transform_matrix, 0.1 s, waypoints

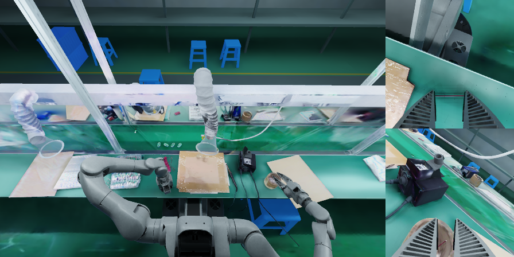R 373 -571 118, 85 25 -46, 46 -77 45, 29. L 320 190 22, 0 0 -100, -36 93 0, 50. Camera -111 11 1214, 64 0 -77, 0 -100 0
right matrix: 0.241 0.461 0.854 0.373 0.593 -0.767 0.246 -0.571 0.768 0.447 -0.458 0.118; gripper: 0.029
left matrix: -0.932 -0.361 0.004 0.320 -0.361 0.932 0.003 0.190 -0.005 0.001 -1.000 0.022; gripper: 0.050

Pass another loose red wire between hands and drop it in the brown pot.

right matrix: 0.123 0.492 0.862 0.363 0.660 -0.689 0.300 -0.521 0.741 0.531 -0.410 0.138; gripper: 0.030
left matrix: -0.899 -0.437 -0.025 0.330 -0.437 0.899 -0.027 0.160 0.034 -0.013 -0.999 0.052; gripper: 0.044
